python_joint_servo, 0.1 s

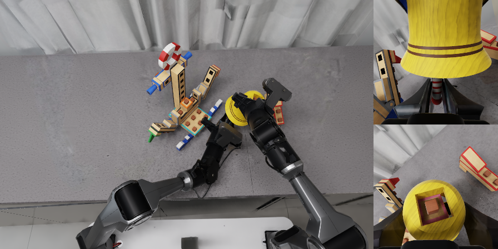R joints 26 80 -75 -29 49 77, 389 -200 176, 72 -8 -69, -47 -78 -41, 76. L joints -60 122 -80 -51 -48 64, 405 -148 83, 90 -43 -8, -42 -79 -45, 12. Camera -6 -8 888, 42 1 -91, -2 -100 -2
right.servo_j([0.462, 1.394, -1.306, -0.502, 0.854, 1.349])
right.gripper.move(0.076)
left.servo_j([-1.052, 2.136, -1.392, -0.895, -0.830, 1.121])
left.gripper.move(0.012)

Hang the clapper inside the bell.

right.servo_j([0.450, 1.384, -1.306, -0.450, 0.807, 1.325])
right.gripper.move(0.036)
left.servo_j([-1.056, 2.137, -1.402, -0.911, -0.843, 1.128])
left.gripper.move(0.000)
